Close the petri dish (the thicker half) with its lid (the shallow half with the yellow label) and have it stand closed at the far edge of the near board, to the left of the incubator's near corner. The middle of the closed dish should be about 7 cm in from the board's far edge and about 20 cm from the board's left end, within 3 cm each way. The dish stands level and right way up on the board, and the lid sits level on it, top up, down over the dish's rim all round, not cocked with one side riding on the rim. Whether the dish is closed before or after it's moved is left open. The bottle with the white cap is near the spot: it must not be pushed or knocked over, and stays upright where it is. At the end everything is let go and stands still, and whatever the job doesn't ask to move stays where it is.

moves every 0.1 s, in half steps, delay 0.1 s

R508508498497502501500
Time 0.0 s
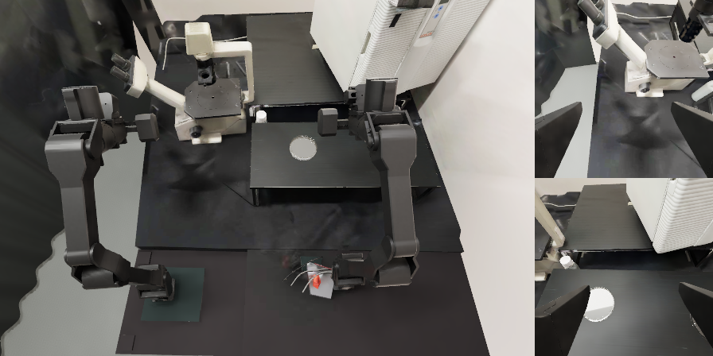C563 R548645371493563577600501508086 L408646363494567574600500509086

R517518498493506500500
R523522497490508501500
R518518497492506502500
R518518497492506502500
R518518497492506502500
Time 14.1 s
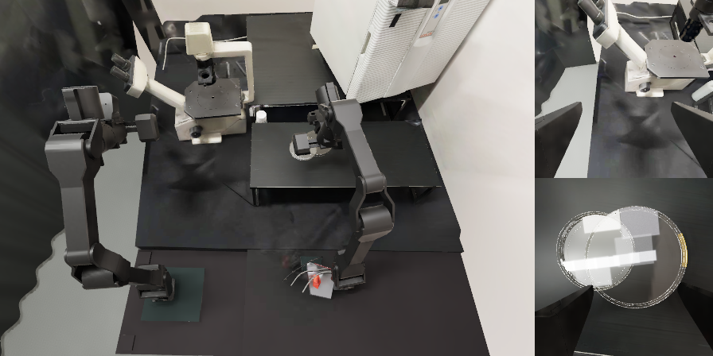C563 R536690372496597522598500518080 L408647363493567574600500509086

R482498503
R486500501500496500500
R487500502500496500500
R490500501
R492500502500498500500
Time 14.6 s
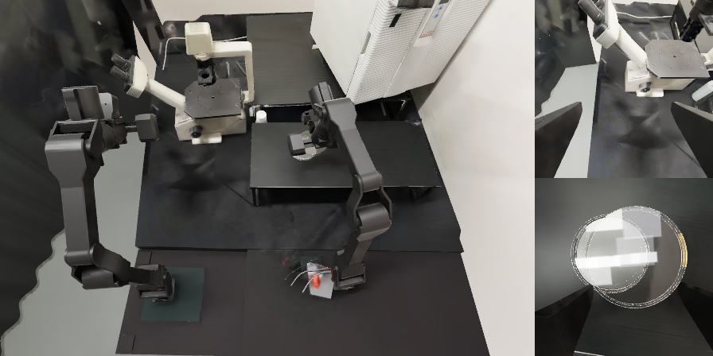C563 R533690372495598521598500522080 L408647363493567574600500509086

R492500502502498501500
R492498502502496501500
R492500502
R490498501500496500500
R490500501
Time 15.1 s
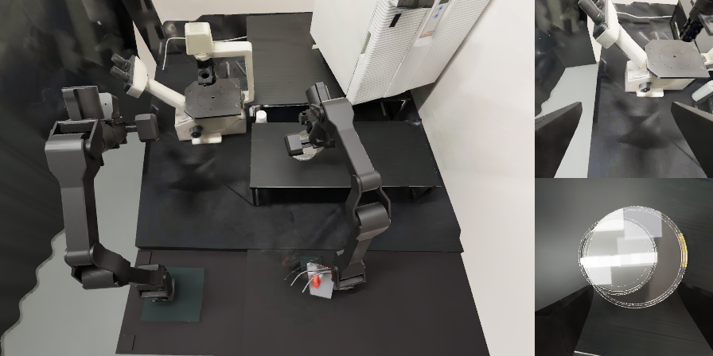C563 R531690372494597522597501524080 L408647363493567574600500509086

R492500502
R494498503501498498500
R492500502
R490500501500496500500
R490500501
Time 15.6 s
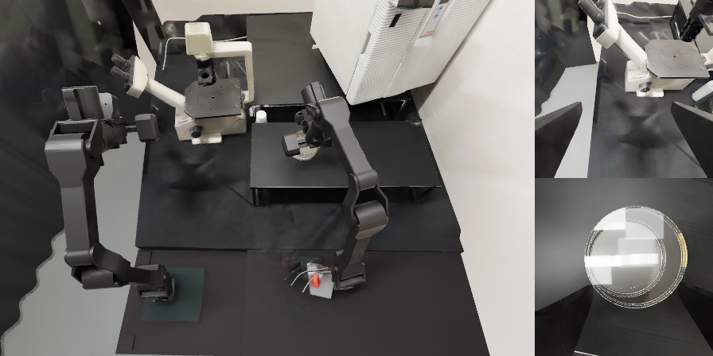C563 R529690372494598521596500527080 L408647363493567574600500509086

R492500502
R495500501
hold
hold
hold
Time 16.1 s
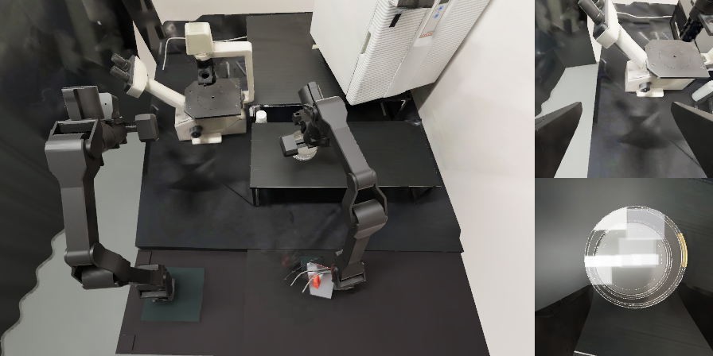C563 R527690372494598521596500528080 L408647363493567574600500509086

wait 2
R498502499
R496506495
R498510496
R498512499
R500514500
R500512500
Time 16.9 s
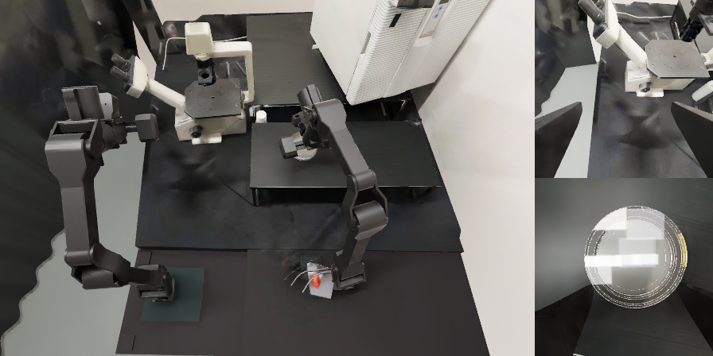C563 R527692372494598521596500528080 L408647363493567574600500509086

R499512502
R500510500
R500508500
R500504500
R501502505
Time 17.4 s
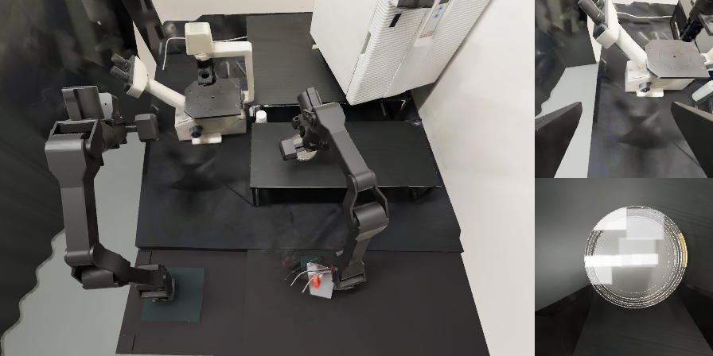C563 R527695372494598521596500528080 L408647363493567574600500509086

R505500512
R509498517500502500500
R508500518
R509500517500504500500
R505500515
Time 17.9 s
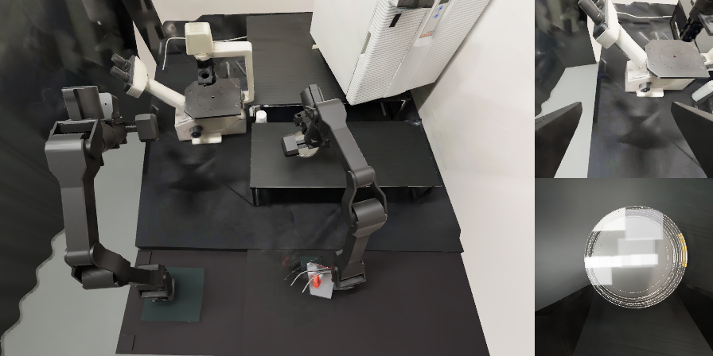C563 R529694375494598521597500526080 L408647363493567574600500509086

R505500512
R505500512500502500500
R505500512
R505500512
R506502510500502500500
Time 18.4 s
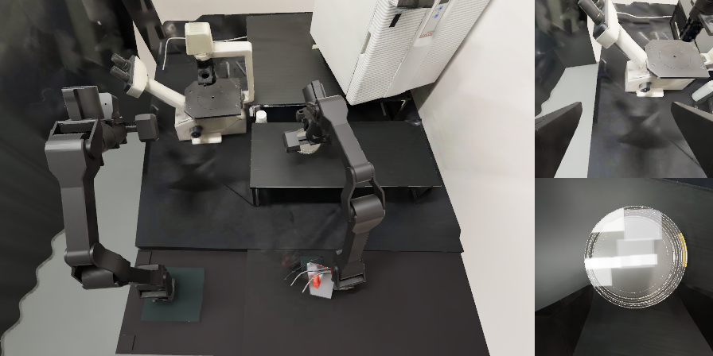C563 R530694378495597522597500524080 L408647363493567574600500509086

R504500509
R502498508
R503500506500502500500
R503502506
R503500506
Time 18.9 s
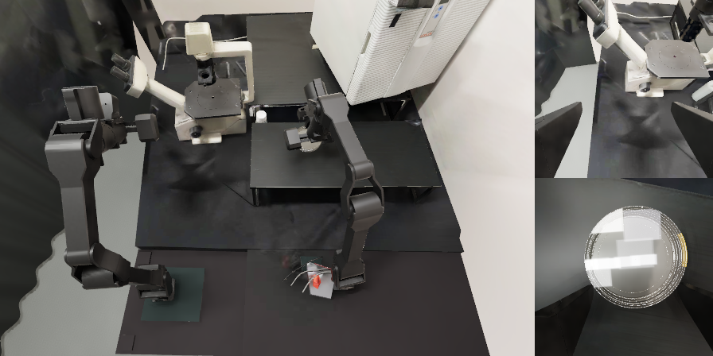C563 R531695380495598522597500522080 L408647363493567574600500509086

R503500506
R502498508
R504500509500502500500
R502502508
R503500506
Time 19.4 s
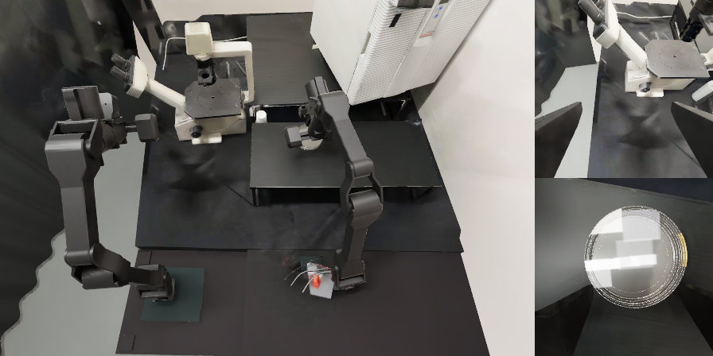C563 R532695382495598522598500521080 L408647363493567574600500509086

R505500508500502500500
R501500505
hold
hold
hold
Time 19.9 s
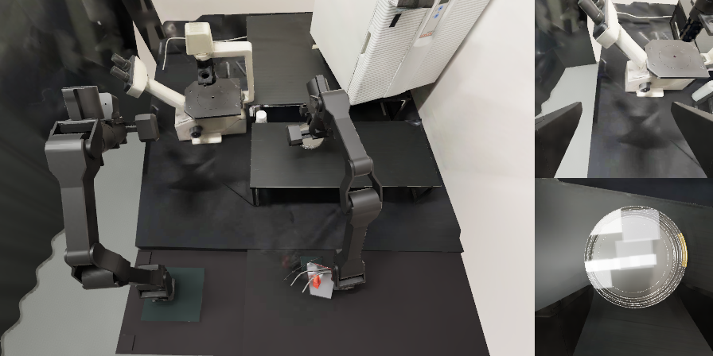C563 R533695383495598522598500520080 L408647363493567574600500509086

hold
R502500501500500500514
R500500500500500500506
hold
hold
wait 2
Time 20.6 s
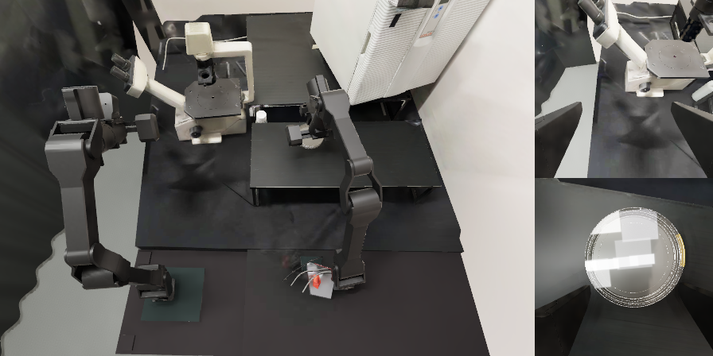C563 R533694383495598522598500520085 L408647363493567574600500509086

R501494494
R504486486
R503478483502500501500
R502474485504500500500
R503474488
R502480489503500499500
R501480491504500500500
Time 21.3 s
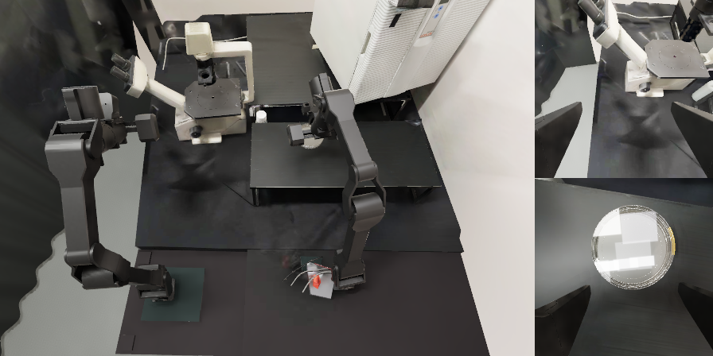C563 R533689380495597524598500520085 L408647363493567574600500509086

R502476489506500501500
R503474488
R504472489504500500500
R504472489506500501500
R501482491
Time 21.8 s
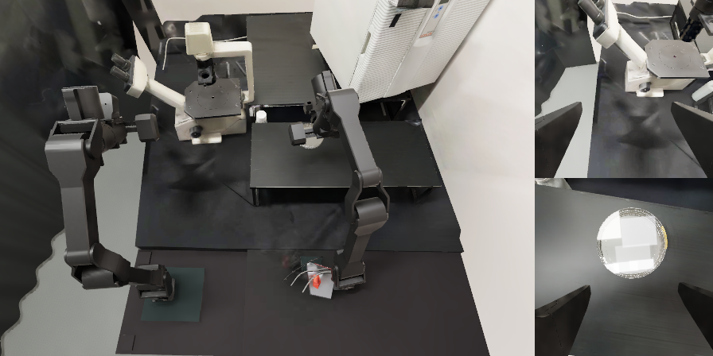C563 R534682377494596529598500520085 L408647363493567574600500509086

R502482492
R502478489502498501500
R502472489506500501500
R500482493
R502496497
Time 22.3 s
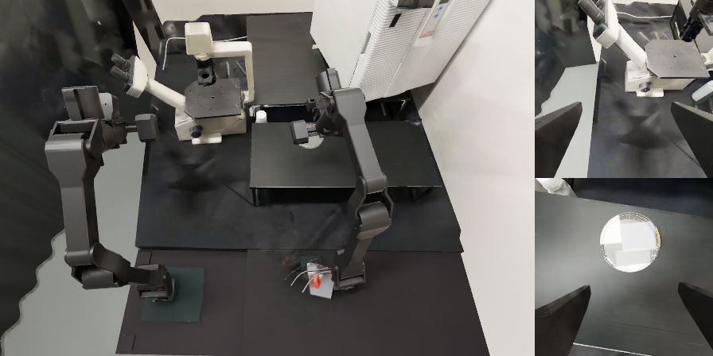C563 R534677375493594532598500520085 L408647363493567574600500509086

hold
hold
hold
hold
hold
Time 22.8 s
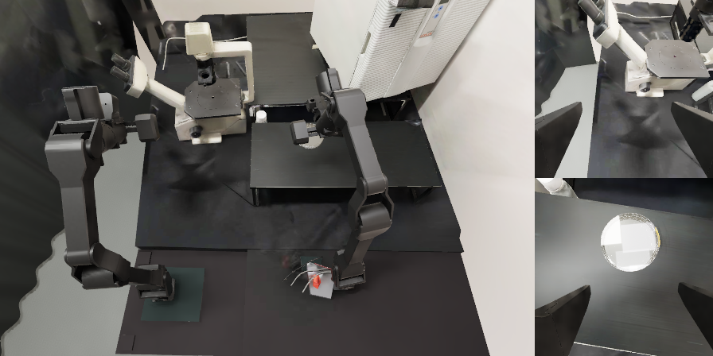C563 R534677375493595532598500520085 L408647363493567574600500509086

hold
hold
hold
hold
hold
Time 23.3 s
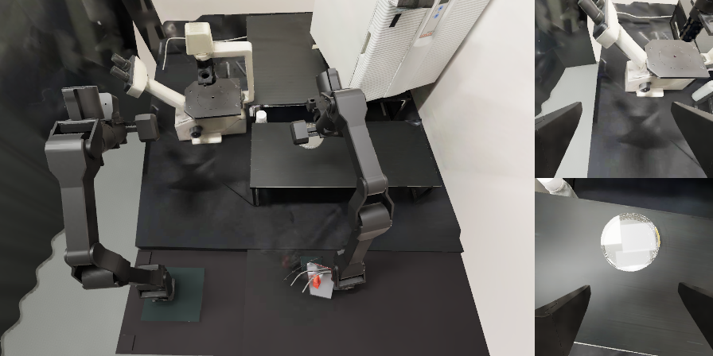C563 R534677375493595532598500520085 L408647363493567574600500509086

hold
hold
hold
hold
hold
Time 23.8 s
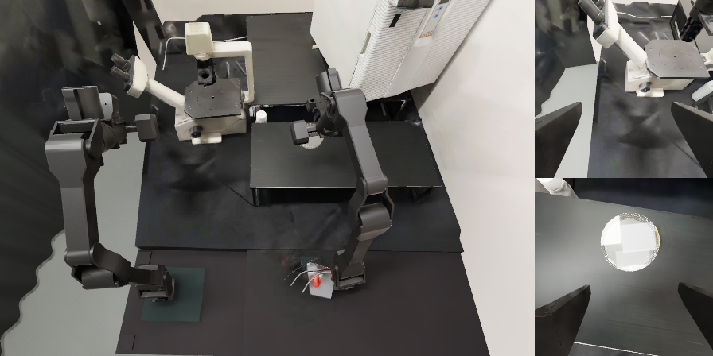C563 R534677375493595532598500520085 L408647363493567574600500509086

done
